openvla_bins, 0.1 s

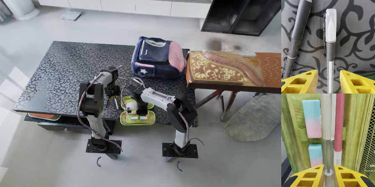R 9 123 943, 2 53 85, -1 -85 53, 10. L -186 24 1033, -1 54 84, 96 -24 16, 25. Camera 936, -1 -52 -86

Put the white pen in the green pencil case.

128 128 128 128 128 128 0 128 129 128 128 128 128 65
